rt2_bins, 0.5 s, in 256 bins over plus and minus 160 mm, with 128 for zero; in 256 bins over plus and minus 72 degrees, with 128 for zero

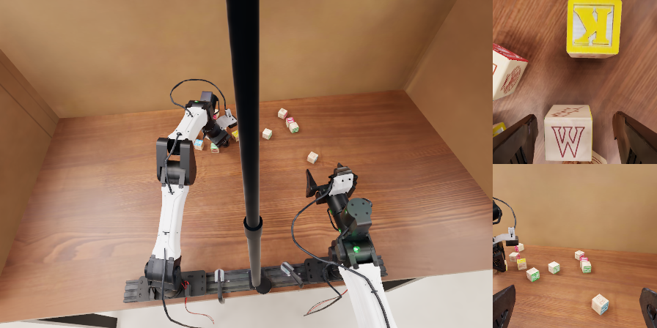R 243 -229 210, 99 12 1, 12 -99 1, 95. L 541 79 23, 19 -29 -94, -84 -54 0, 59. Camera -166 21 901, 55 -3 -83, -10 -100 -3

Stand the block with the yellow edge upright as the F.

0 128 128 128 128 128 128 0 128 128 130 128 127 128 212
